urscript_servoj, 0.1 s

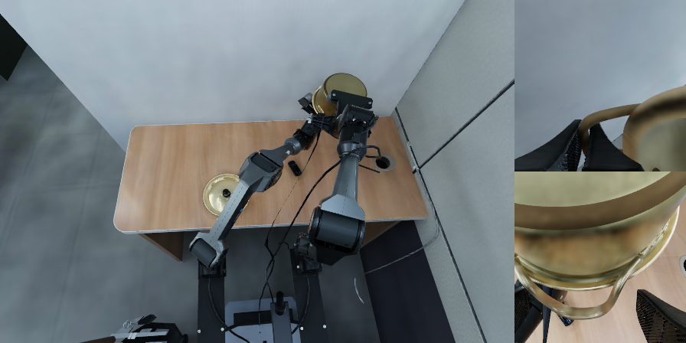R joints -21 77 -72 6 60 -1, 324 -241 247, 52 -7 -85, -29 -95 -9, 91. L joints -43 148 -111 0 -61 -68, 512 -291 244, 65 -57 50, -60 1 80, 9. Camera -171 11 931, 47 -1 -88, -4 -100 -1
servoj([-0.3704, 1.3484, -1.2552, 0.1016, 1.0412, -0.0216]) # right
rq_move(2) # right
servoj([-0.7497, 2.5781, -1.9368, 0.0042, -1.0617, -1.1869]) # left
rq_move(229) # left

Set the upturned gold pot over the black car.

servoj([-0.3689, 1.3484, -1.2583, 0.1011, 1.0444, -0.0206]) # right
rq_move(117) # right
servoj([-0.7503, 2.5781, -1.9366, 0.0042, -1.0609, -1.1829]) # left
rq_move(255) # left
